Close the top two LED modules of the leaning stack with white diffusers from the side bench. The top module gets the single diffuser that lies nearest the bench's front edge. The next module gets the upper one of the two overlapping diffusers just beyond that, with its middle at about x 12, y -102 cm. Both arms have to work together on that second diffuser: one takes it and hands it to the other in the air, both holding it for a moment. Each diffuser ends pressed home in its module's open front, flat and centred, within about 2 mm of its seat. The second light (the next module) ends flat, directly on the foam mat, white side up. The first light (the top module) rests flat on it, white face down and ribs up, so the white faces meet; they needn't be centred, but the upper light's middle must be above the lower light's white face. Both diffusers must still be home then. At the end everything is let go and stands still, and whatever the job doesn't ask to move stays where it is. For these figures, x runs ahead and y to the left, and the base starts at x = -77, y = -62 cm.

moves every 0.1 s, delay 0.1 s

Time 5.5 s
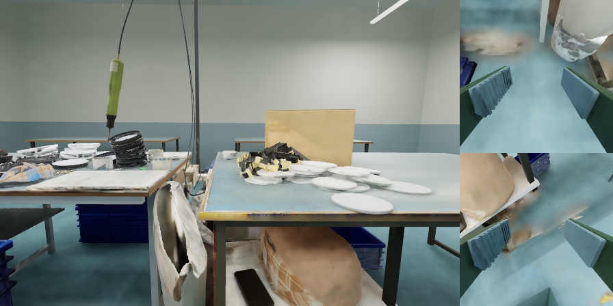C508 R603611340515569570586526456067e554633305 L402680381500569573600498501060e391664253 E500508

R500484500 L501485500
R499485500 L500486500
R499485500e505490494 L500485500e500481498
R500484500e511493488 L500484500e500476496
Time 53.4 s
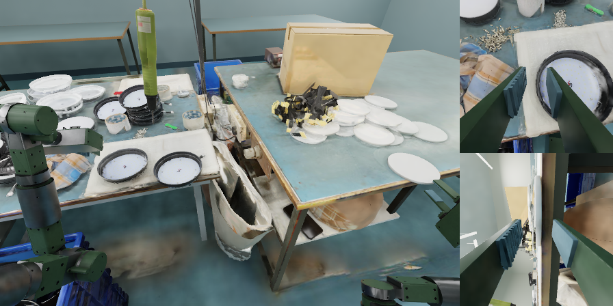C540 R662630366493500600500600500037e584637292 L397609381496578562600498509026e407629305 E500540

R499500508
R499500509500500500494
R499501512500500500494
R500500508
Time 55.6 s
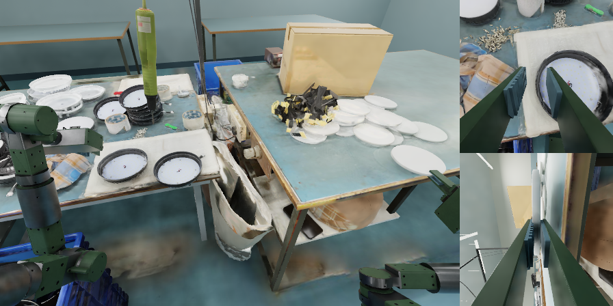C540 R661619371492500600499600500008e584634297 L397609381496578562600498509026e407629305 E500540

R500485499
R500485499
R500486499
R500486499
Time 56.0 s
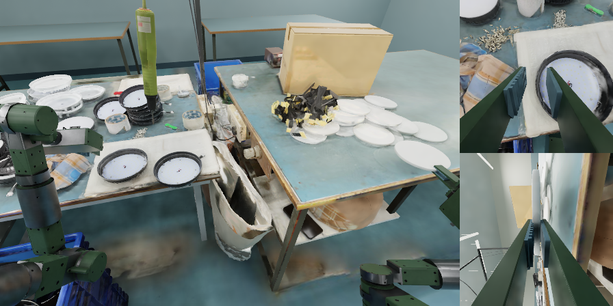C540 R661614371492500600499600500008e585633298 L397609381496578562600498509026e407629305 E500540

R500492499
R500498500
hold
hold
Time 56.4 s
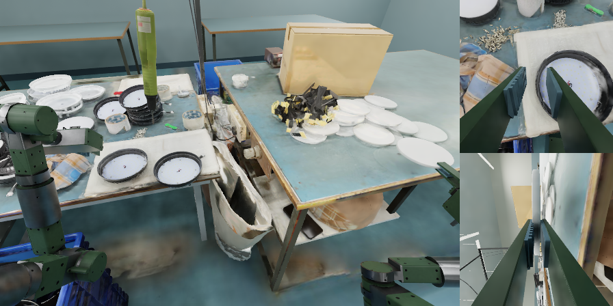C540 R661612371492500600499600500008e586632299 L397609381496578562600498509026e407629305 E500540

R499498501e500500500
R495495505500499499492e499500499
R490491511500498499492e499501498
R484487516501497499492e497502497
R478484520501495498492e497502496
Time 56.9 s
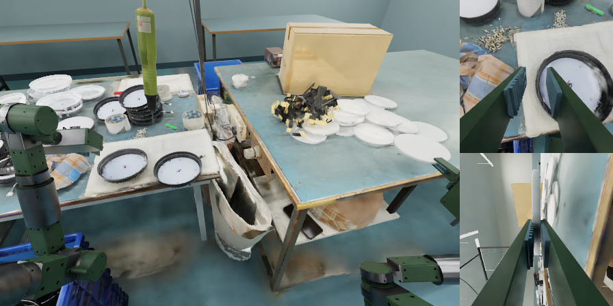C540 R657608375490499599501600501008e585633298 L397609381496578562600498509026e407629305 E500540

R471481524501494497492e496503496
R464479527501494497492e494504494
R456479528501493498492e494505493
R448479529501491497492e494505492
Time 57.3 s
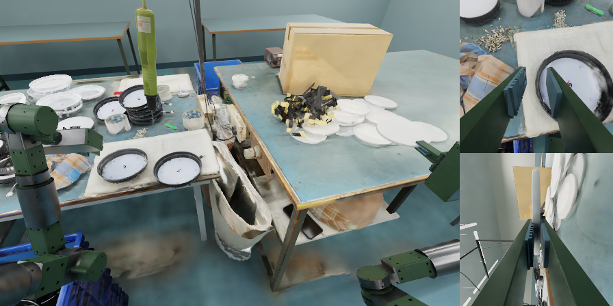C540 R643599386480498598505600503008e583634295 L397609381496578562600498509026e407629305 E500540

R440479529501490497492e494505492
R432480528501490498492e493506490
R424483525501489498492e493507489
R417486521500488498492e493507488
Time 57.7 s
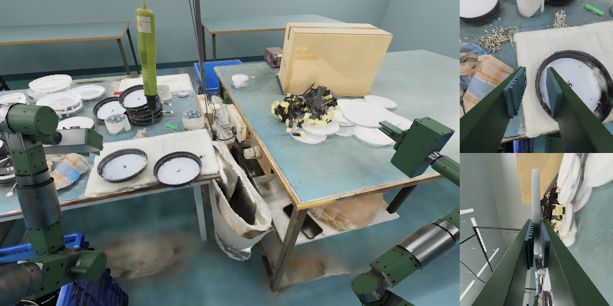C540 R609590400463498593508600505008e580638291 L397609381496578562600498509026e407629305 E500540

R411490517499488498492e493507488
R406495511500488498492e493508487
R403499504499488499492e493508486
R401504497498487499492e494508487
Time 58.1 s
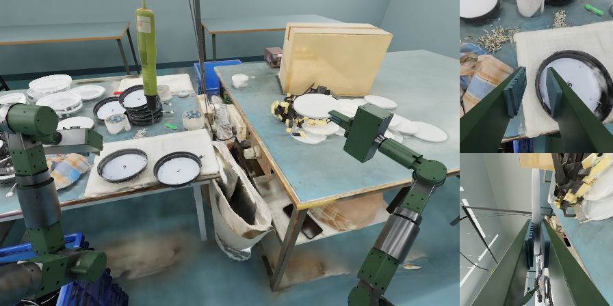C540 R567588404447500584508600505008e577641285 L397609381496578562600498509026e407629305 E500540

R401508491498487499492e495507487
R403512484498487500492e496507486
R406516478497487500492e497507486
R410519473496488500492e497507487
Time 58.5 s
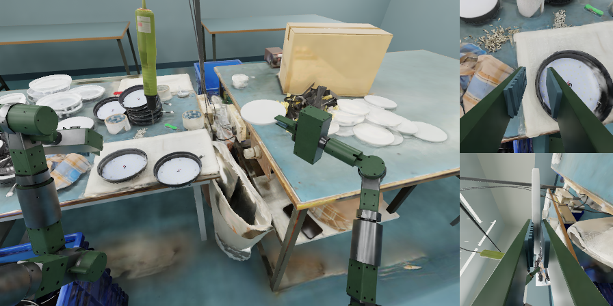C540 R530593399433503574508600503008e576644280 L397609381496578562600498509026e407629305 E500540

R417520468497489500492e497506487
R424521465497489500492e498506488
R432522465497490499492e499505490
R440521465497492499492e499504491
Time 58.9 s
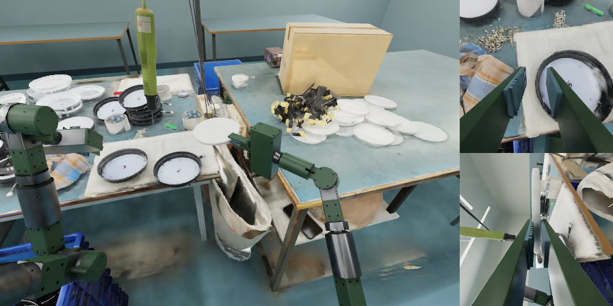C540 R493603383421507561508600499008e575647275 L397609381496578562600498509026e407629305 E500540

R449519467497493500492e499504491
R458517471497493500492e499503493
R468514476497495500492e499502495
R478510482498497500492e500501496
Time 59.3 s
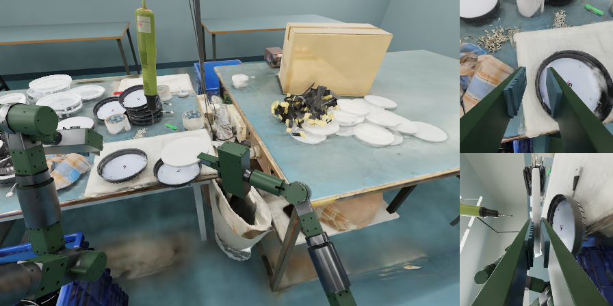C540 R476610371416509553508600495008e574648272 L397609381496578562600498509026e407629305 E500540

R488506490e500501498
R496501496e500500499
hold
hold
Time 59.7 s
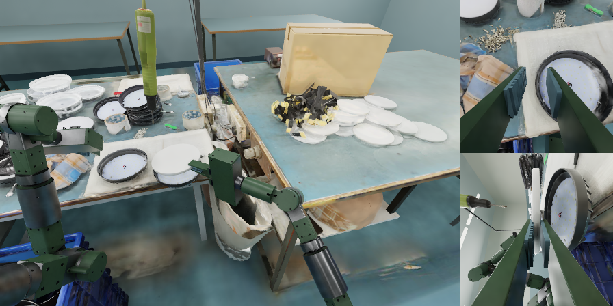C540 R474611369416510553508600495008e574648271 L397609381496578562600498509026e407629305 E500540

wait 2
R500503499
R501507499
R502507499
R501506498
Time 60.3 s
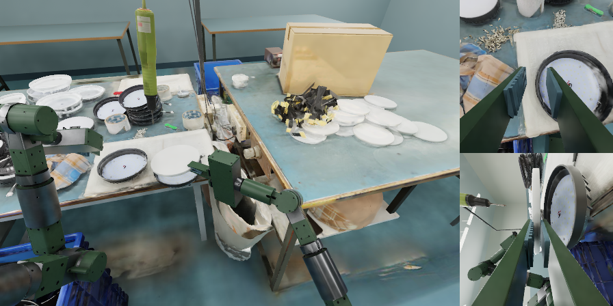C540 R474613368415509552507600495008e575649270 L397609381496578562600498509026e407629305 E500540

R501506498
R501505499
R501504500
R500504500
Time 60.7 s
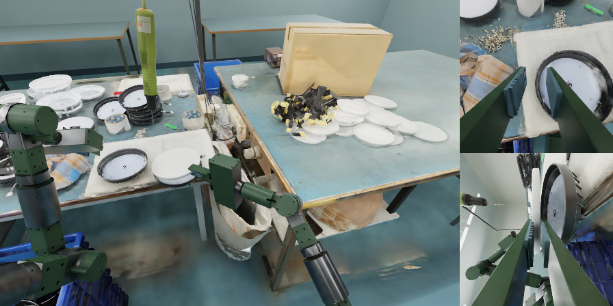C540 R474615368415509552507600495008e576650269 L397609381496578562600498509026e407629305 E500540

R500504500
R500502499
R500502499
R500503500
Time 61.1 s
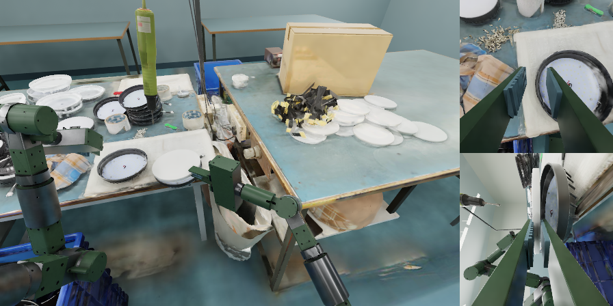C540 R474616368415509552507600495008e576650268 L397609381496578562600498509026e407629305 E500540

R500504500
R499502501
R497500502
R497499502
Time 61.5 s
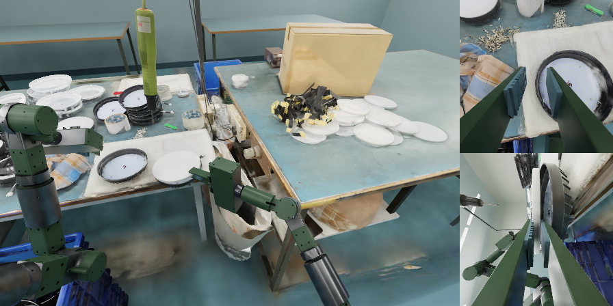C540 R474618368415509553507600494008e576650268 L397609381496578562600498509026e407629305 E500540

R497499502
R496499502
R497499501
hold
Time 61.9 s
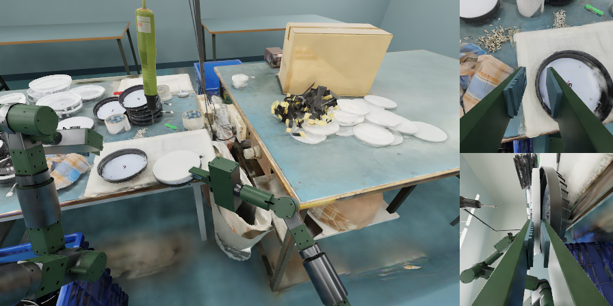C540 R474618370416509553508600495008e576650269 L397609381496578562600498509026e407629305 E500540

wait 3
R500499500500499500514
R500498500500499500506
hold
hold
